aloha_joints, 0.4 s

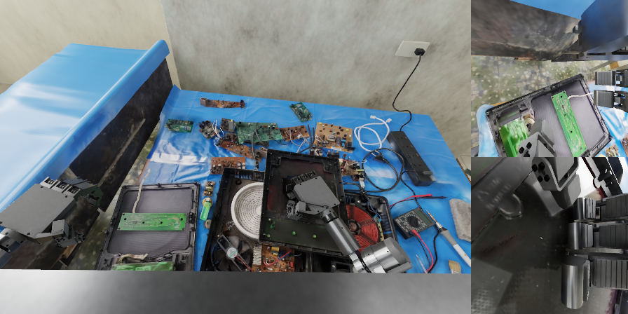R joints -108 115 -87 89 105 -35 49, 429 -179 75, 13 36 -93, -99 13 -9, 0, tips -61 -84 119, -58 -90 114, -31 -92 93, -6 -90 64. L joints -133 -22 34 115 -102 74 -123, 296 415 215, -5 -1 -100, 98 19 -5, 77, tips -58 69 138, -74 156 130, -52 182 130, -11 105 32. Torso joints 35. Base. Camera 59 0 779, 62 1 -78, 1 -100 -1
[-2.323, -0.377, 0.588, 2.013, -1.780, 1.286, -2.150, 0.60, -0.058, 0.069, 0.138, -0.074, 0.156, 0.130, -0.052, 0.182, 0.130, -0.011, 0.105, 0.032, -1.890, 2.013, -1.512, 1.553, 1.840, -0.618, 0.847, 0.00, -0.061, -0.084, 0.119, -0.058, -0.090, 0.114, -0.031, -0.092, 0.093, -0.006, -0.090, 0.064, 0.035, 0.000, 0.000, 0.000]

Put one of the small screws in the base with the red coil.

[-2.323, -0.377, 0.588, 2.013, -1.780, 1.286, -2.150, 0.61, -0.058, 0.069, 0.138, -0.074, 0.155, 0.129, -0.052, 0.181, 0.130, -0.011, 0.105, 0.032, -1.885, 2.014, -1.509, 1.543, 1.837, -0.613, 0.846, 0.00, -0.061, -0.084, 0.119, -0.059, -0.090, 0.114, -0.031, -0.092, 0.092, -0.006, -0.090, 0.064, 0.035, 0.000, 0.000, 0.000]
